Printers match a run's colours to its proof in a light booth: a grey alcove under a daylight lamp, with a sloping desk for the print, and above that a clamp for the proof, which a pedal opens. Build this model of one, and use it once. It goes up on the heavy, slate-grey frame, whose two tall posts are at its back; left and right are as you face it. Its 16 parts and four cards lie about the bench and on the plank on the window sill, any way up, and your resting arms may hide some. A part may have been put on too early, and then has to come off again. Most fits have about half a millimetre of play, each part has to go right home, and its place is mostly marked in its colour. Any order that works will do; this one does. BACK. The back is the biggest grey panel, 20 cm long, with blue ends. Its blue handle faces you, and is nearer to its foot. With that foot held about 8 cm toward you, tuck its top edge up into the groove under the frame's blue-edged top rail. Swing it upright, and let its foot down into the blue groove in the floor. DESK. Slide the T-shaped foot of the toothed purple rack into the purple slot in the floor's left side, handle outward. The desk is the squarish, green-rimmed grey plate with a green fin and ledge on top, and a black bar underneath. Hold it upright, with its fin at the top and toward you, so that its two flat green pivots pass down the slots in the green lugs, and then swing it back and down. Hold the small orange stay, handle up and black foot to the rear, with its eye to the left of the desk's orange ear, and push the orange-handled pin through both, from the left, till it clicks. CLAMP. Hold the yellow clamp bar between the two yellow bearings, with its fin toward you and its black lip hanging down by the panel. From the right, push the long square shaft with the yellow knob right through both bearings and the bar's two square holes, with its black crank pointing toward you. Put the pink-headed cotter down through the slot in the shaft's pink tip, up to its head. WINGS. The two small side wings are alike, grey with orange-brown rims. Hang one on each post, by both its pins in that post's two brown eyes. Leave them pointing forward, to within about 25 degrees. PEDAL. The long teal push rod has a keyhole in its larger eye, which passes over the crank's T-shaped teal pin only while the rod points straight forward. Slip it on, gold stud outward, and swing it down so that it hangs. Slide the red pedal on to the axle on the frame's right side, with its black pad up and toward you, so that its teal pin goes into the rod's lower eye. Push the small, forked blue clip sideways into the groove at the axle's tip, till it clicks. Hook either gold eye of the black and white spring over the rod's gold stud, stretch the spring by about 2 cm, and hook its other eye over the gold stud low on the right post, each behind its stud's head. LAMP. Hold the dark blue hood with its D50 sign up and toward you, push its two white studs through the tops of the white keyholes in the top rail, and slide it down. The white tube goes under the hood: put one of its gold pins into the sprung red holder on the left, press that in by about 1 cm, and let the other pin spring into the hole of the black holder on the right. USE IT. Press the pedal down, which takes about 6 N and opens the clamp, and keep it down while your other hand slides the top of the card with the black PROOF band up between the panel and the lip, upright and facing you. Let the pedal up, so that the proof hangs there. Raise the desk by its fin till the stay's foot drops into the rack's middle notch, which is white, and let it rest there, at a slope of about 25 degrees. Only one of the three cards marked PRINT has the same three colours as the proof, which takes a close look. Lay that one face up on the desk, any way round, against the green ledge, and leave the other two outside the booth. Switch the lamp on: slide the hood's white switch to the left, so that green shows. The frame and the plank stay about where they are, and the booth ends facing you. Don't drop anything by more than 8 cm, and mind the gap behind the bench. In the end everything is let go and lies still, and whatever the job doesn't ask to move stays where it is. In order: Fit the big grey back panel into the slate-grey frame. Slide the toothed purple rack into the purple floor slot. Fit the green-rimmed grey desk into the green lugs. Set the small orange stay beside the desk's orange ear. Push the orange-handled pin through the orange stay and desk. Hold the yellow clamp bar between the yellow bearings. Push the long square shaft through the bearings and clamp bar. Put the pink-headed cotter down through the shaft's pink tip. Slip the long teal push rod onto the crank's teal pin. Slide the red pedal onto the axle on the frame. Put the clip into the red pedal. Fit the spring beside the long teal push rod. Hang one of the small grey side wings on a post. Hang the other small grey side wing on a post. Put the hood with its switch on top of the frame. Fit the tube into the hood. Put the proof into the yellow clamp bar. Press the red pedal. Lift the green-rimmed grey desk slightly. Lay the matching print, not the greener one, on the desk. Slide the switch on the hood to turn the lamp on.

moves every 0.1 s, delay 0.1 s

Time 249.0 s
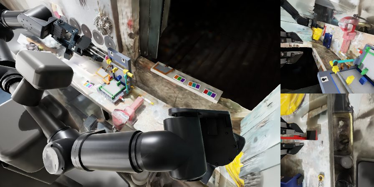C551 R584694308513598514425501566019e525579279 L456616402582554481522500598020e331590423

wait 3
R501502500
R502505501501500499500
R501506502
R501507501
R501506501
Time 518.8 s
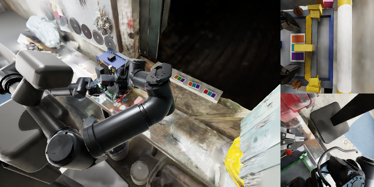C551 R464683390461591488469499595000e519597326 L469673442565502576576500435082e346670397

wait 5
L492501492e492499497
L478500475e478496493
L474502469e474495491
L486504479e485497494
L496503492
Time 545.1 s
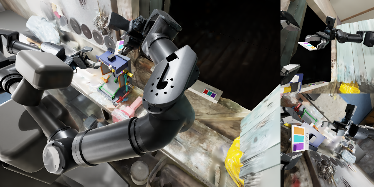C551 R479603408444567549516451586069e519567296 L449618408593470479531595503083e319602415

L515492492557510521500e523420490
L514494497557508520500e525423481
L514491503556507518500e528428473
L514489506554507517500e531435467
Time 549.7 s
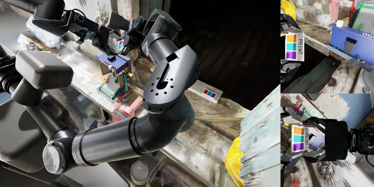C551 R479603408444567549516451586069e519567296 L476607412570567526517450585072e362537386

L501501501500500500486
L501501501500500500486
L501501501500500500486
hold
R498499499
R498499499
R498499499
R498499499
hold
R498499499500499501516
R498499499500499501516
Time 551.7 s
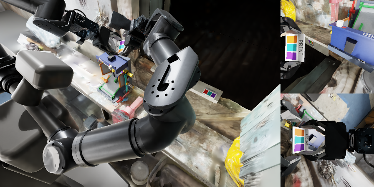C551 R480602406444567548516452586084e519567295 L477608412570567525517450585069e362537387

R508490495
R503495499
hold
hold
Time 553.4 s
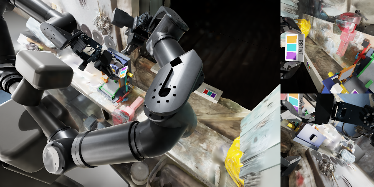C551 R483599405444567549516451586084e519567293 L478628384571570490516498599069e367553412

L486515459471494504490e498551539
L485511467474493505490e495549532
L486507476477493504490e492545525
L486505482481494504490e491538518
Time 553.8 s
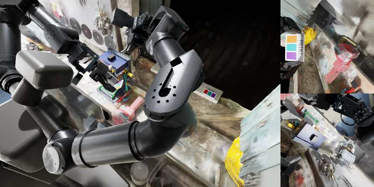C551 R483599405444567549516451586084e519567293 L473634369569566471505536593069e366571426

L489504489487495504490e492528512
L494502494492497502490e495517506
L498500497496499500490e497507503
hold
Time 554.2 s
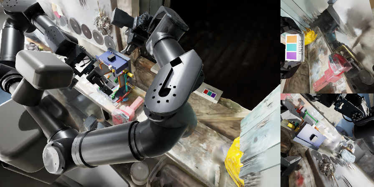C551 R483599405444567549516451586084e519567293 L470636365568564465497550586069e363582431

hold
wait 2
L498505507502498500490e497501500
L493520524507494502490e489506501
L484537545513488504490e478513502
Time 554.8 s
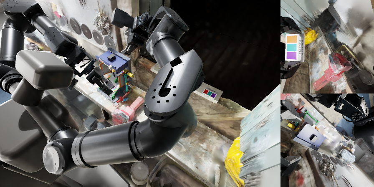C551 R483599405444567549516451586084e519567293 L469638368569565468495549587069e361583431

L474546557516483504490e469519501
L464549556515481505490e464524500
L459545548513482505490e464525497
L460537538511484505490e467523495
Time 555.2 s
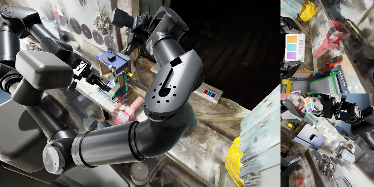C551 R483599405444567549516451586084e519567293 L458654390570572501472526592069e350590431

L466527525508487504490e474519495
L478515513504492502490e483512496
L490507503501497501490e492505498
L497502501
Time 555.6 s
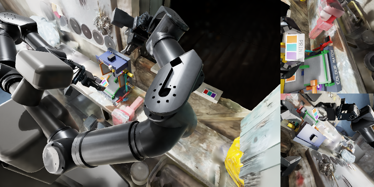C551 R483599405444567549516451586084e519567293 L447663400565573519457516589069e341597429

hold
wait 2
L502507508500496502490e507500503
L506524525500488507490e526502509
L510544541501479512490e547506515
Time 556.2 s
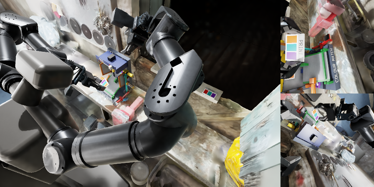C551 R483599405444567549516451586084e519567293 L447666403563575522452514586069e344598430

L510556542502476514490e559515515
L506556530501479514490e556521511
L503541515501486510490e539518505
L502518505500495504490e518509502
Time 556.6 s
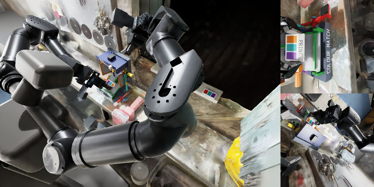C551 R483599405444567549516451586084e519567293 L450685417539583540426502568069e362602435

L501505500
hold
L501499502
L501499502
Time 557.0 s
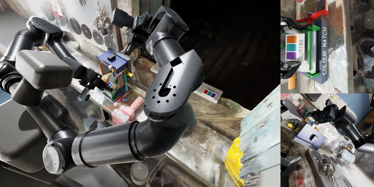C551 R483599405444567549516451586084e519567293 L450688417536584541425500566069e366604435

L501499502
L501499502
hold
hold
hold
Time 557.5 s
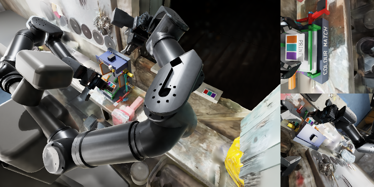C551 R483599405444567549516451586084e519567293 L450688418536584541425500566069e366604435

hold
L501501500
L501503501
L501504501
L501505500501500500490
L501505500
L499504499
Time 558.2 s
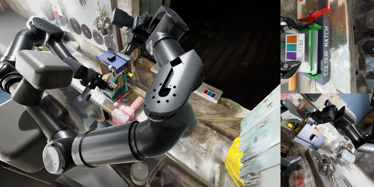C551 R483599405444567549516451586084e519567293 L451688419537583542425500566069e366604435

L500504499
L500505499
L500505500
L499505499
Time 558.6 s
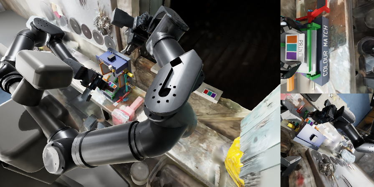C551 R483599405444567549516451586084e519567293 L451689419536583542424500565069e367605435

L499505498
L498505497
L498504497
L498503496
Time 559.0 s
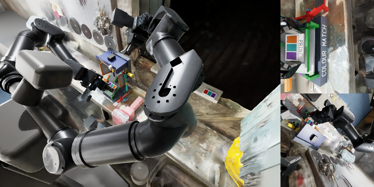C551 R483599405444567549516451586084e519567293 L451691419536583542424500565069e367605435

L497503496
L498502496
L498502497
L499502497
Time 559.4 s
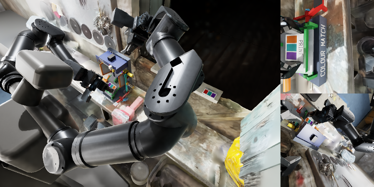C551 R483599405444567549516451586084e519567293 L451691419536583542424500565069e367606435

L499502497
L499501497
hold
hold
hold
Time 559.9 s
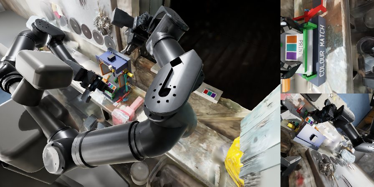C551 R483599405444567549516451586084e519567293 L450691418536583542425500566069e367606435

hold
L500500500500499500514
L500500500500499500514
L500500500500500500511
hold
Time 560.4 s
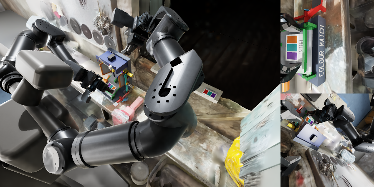C551 R483599405444567549516451586084e519567293 L450691418536583542424500565079e367606435

hold
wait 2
L498493497
L495486493
L492477490
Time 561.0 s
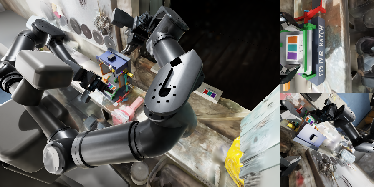C551 R483599405444567549516451586084e519567293 L449690417536584542424500565081e367606435

L489471487
L494480492
L499493498
hold
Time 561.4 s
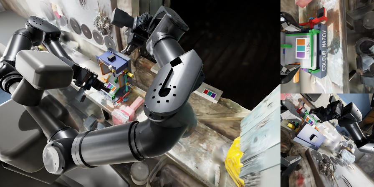C551 R483599405444567549516451586084e519567293 L447682413536583542424500565081e363603435

hold
L500500501500500500460
L499500501500500500460
L500499501501500500460
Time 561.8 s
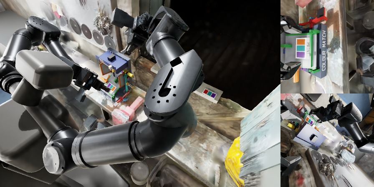C551 R483599405444567549516451586084e519567293 L447682413536583542424500565062e363603435

L500499501501500500460
L500500500500500500460
L500500500500500500472
L500500500500500500490
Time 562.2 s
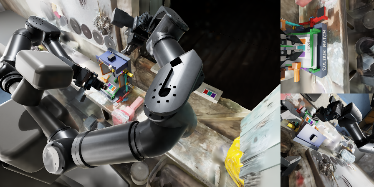C551 R483599405444567549516451586084e519567293 L446682413536583542424500565005e363602435

hold
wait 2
L500483499
L501466499
L504471501
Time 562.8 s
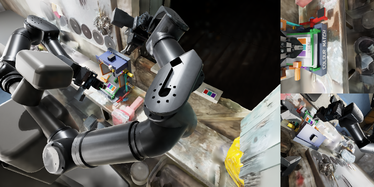C551 R483599405444567549516451586084e519567293 L446679412535584542424499565000e362601435

L504487502
hold
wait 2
L501497499501501500500e500499500
L506491496503506499500e501496499
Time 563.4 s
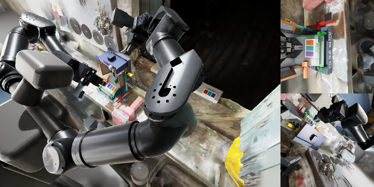C551 R483599405444567549516451586084e519567293 L447673413536583542424499565000e361598434

L512482493506512498500e502491499
L517473489510518498500e504487498
L519466487514522498500e506483497
L519462485517524498500e506480496
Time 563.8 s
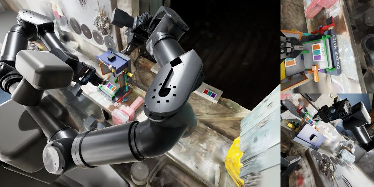C551 R483599405444567549516451586084e519567293 L451666410545578543438492578000e362594434

L517460486520525499500e506478495
L515460486522526499500e505477494
L512460488524525500500e504477493
L509462491525523501500e504477493
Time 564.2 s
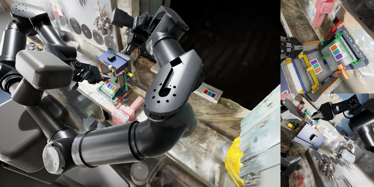C551 R483599405444567549516451586084e519567293 L457651404561565545470467589000e364586432

L507464494524520500500e503478492
L505468496522516500500e502481492
L503473497519513501500e502484493
L503479498515509501500e502488495
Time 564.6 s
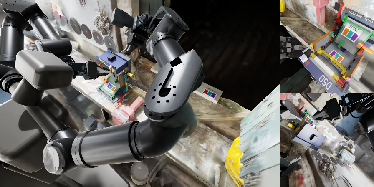C551 R483599405444567549516451586084e519567293 L459638403572552547493439579000e365578429

L502487499509505500500e502492496
L501494499504502500500e501497498
hold
hold
